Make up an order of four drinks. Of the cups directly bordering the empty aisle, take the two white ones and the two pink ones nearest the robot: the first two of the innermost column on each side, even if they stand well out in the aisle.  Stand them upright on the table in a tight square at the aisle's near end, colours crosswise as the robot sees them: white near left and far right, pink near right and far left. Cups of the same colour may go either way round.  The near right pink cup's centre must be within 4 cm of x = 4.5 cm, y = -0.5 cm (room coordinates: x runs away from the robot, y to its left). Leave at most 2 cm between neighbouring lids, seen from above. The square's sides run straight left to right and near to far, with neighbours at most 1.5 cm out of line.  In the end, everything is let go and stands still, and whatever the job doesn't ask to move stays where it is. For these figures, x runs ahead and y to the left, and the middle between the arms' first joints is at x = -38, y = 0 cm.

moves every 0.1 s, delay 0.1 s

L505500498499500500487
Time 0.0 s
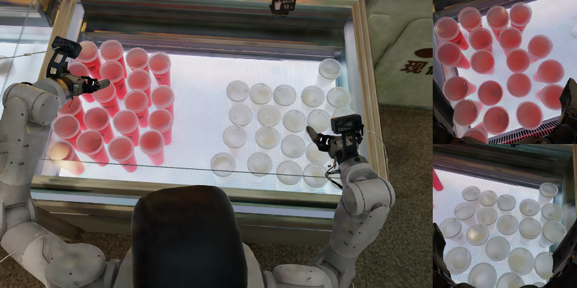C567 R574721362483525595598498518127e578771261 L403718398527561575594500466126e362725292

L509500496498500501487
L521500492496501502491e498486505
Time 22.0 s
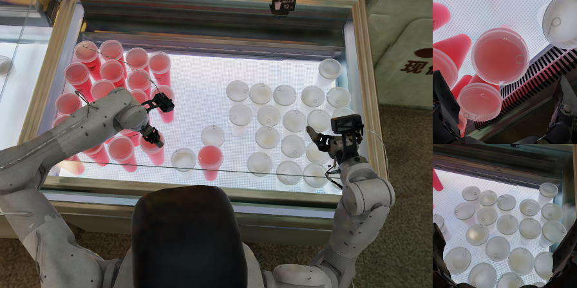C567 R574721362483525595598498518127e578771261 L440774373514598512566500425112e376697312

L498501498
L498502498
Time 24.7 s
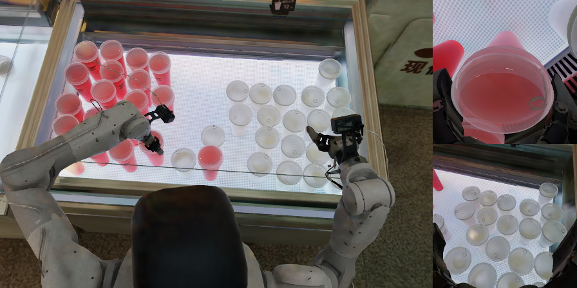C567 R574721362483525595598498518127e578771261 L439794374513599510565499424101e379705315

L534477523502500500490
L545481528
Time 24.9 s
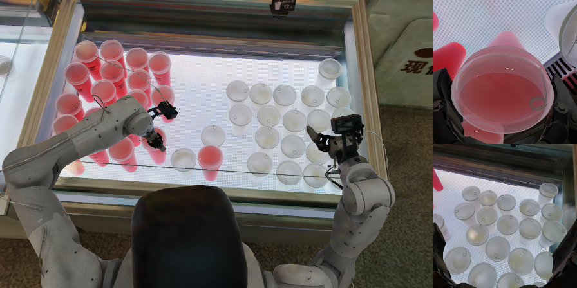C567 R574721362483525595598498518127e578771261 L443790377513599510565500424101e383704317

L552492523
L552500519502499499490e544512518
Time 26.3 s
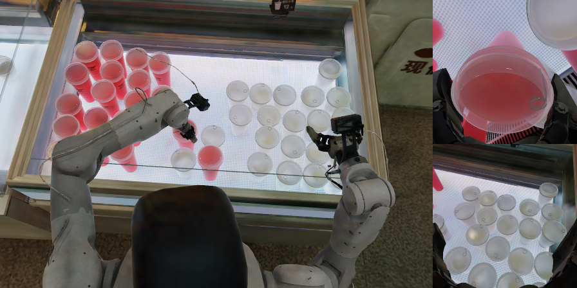C567 R574721362483525595598498518127e578771261 L468794385513598513566501425101e405710325

L500506500500500500514
L500503499500500500512
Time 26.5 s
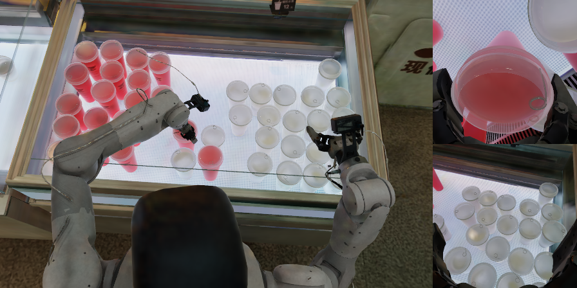C567 R574721362483525595598498518127e578771261 L469795385513598513566501425102e406710325

L499503498499500500510
L499503498
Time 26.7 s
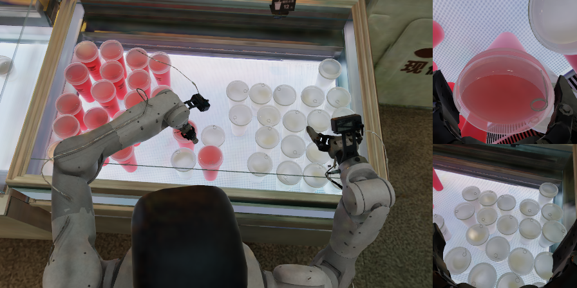C567 R574721362483525595598498518127e578771261 L469795386514598513566501425112e406710325

L499492498
L500481497
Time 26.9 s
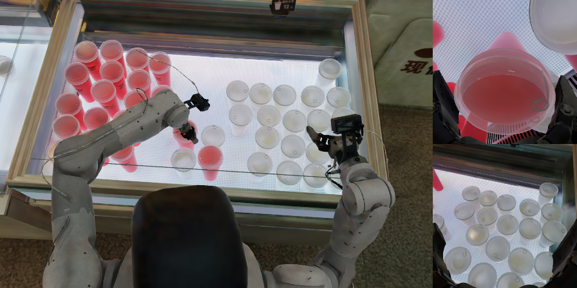C567 R574721362483525595598498518127e578771261 L469795385514598513566501425112e406710325

L500455500
L499436500
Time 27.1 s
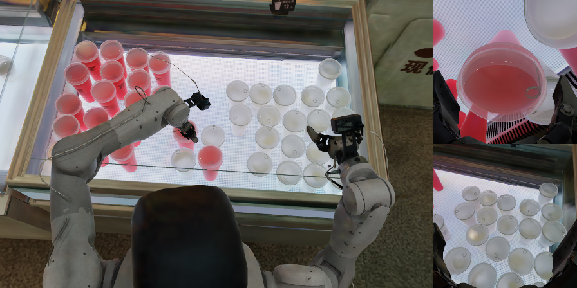C567 R574721362483525595598498518127e578771261 L469789385513598512566500425112e405707325

L486425500503497498500
L473426497505495496500
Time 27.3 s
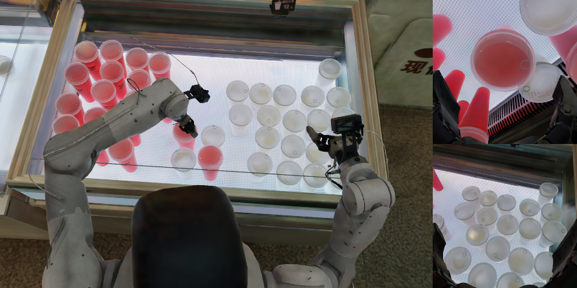C567 R574721362483525595598498518127e578771261 L467772385514598513567500426112e400700324

L448442492508491494500
L433456487511488492500
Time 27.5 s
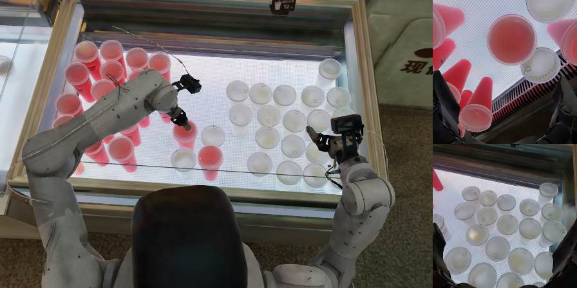C567 R574721362483525595598498518127e578771261 L458758384518596520571501430112e388695319

L424479483511486491500
L427491483510487491500
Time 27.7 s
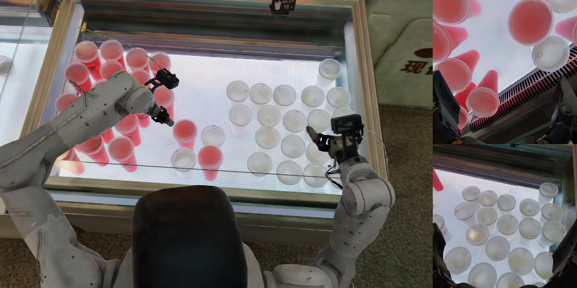C567 R574721362483525595598498518127e578771261 L446753383521594528577502436112e377693312

L443501484507490493500
L459503488505492495500
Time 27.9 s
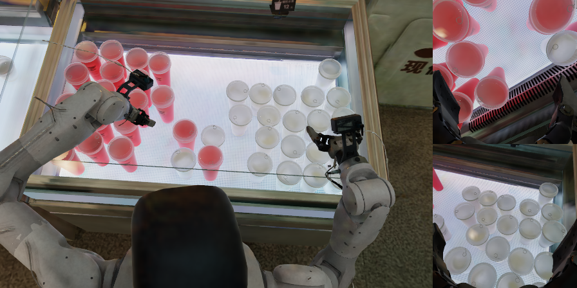C567 R574721362483525595598498518127e578771261 L429752381524589538583501444112e363695299

L481504492502496498500
L493503496
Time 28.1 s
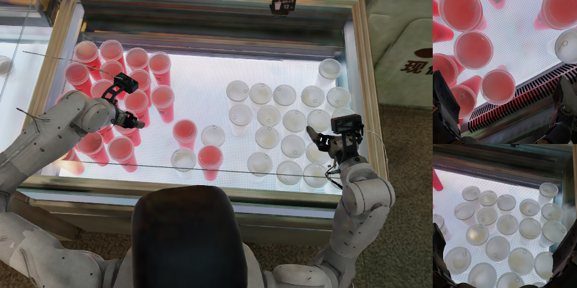C567 R574721362483525595598498518127e578771261 L425752379525588541585500448112e359696294

L500503498
L499503498
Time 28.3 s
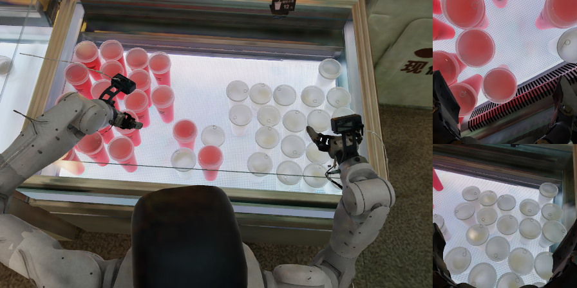C567 R574721362483525595598498518127e578771261 L425752379525588541585500447112e359696293

L500502498
L499502498
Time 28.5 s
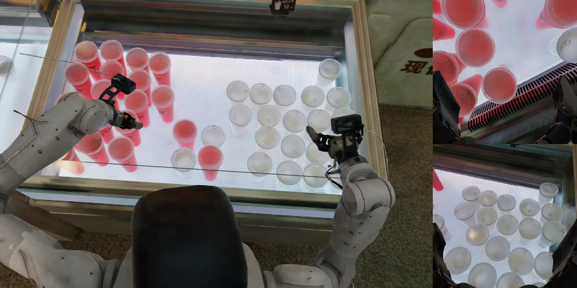C567 R574721362483525595598498518127e578771261 L425752379525588541585500447112e359696293

L499502498
L499503498
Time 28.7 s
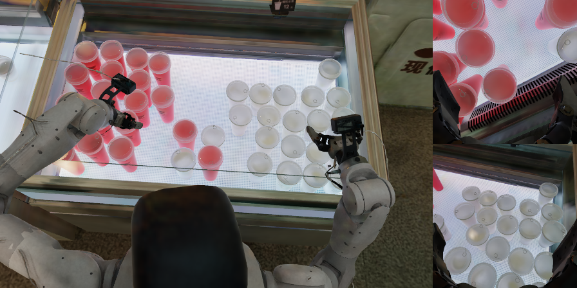C567 R574721362483525595598498518127e578771261 L425752379525588541585500447112e359696293

L499503498
L499502499
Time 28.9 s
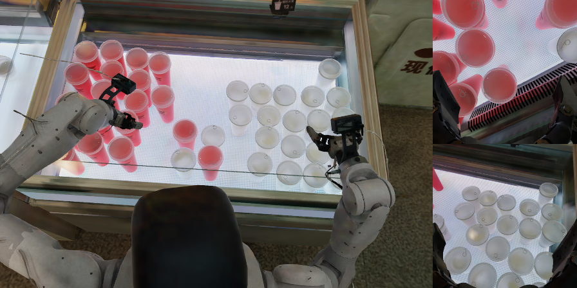C567 R574721362483525595598498518127e578771261 L425752379525588541585500447112e359696293

L499502499
L499503498
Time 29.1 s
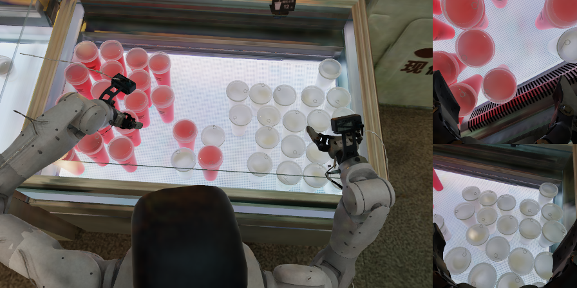C567 R574721362483525595598498518127e578771261 L425752379525588541585500447112e359696293

L499503498
L499502498
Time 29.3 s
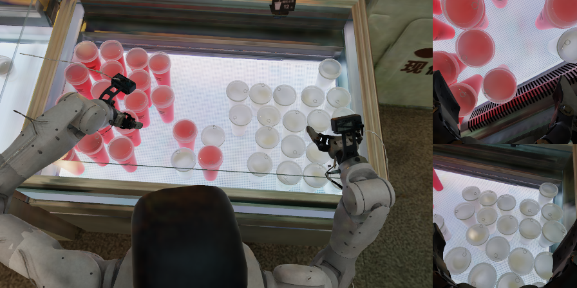C567 R574721362483525595598498518127e578771261 L425752379525588541585500447112e359696293

L499502498
L499503498
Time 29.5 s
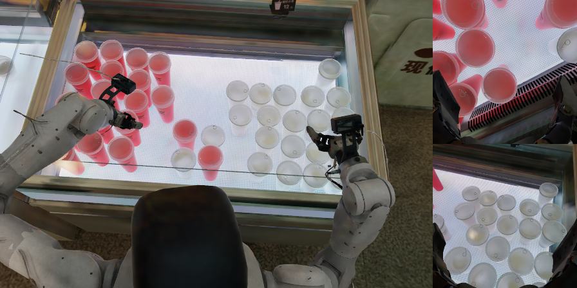C567 R574721362483525595598498518127e578771261 L425752379525588541585500447112e359696293

L499503498
L499502499
L499502499
L499503498
L499503498
L499502498
L499502498
done
